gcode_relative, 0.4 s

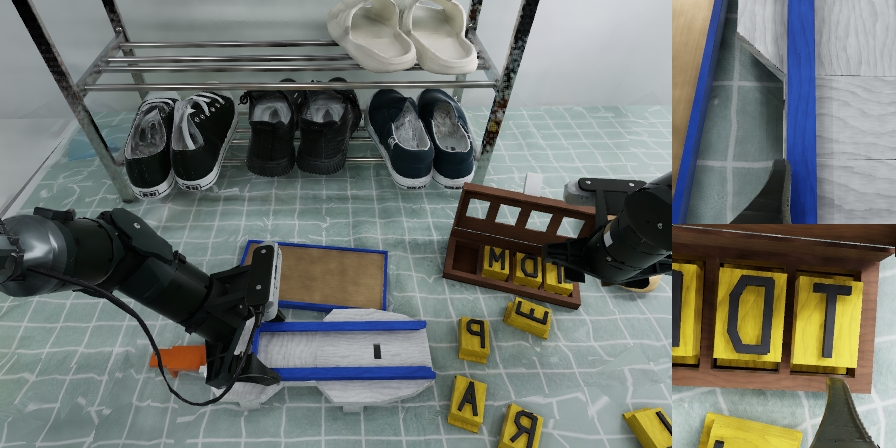R 337 -306 73, 33 -20 -92, -24 -96 12, 40. L 245 113 58, 0 -55 -83, -100 0 0, 74. Camera 2 35 527, 69 0 -72, -1 -100 0

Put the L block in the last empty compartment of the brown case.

T1 G91 G1 X-37.5 Y-26.5 Z-0.7 A1.2 B4.2 C2.2 S39.7
T2 G91 G1 X0.0 Y0.0 Z0.0 A0.0 B0.0 C0.0 S50.5
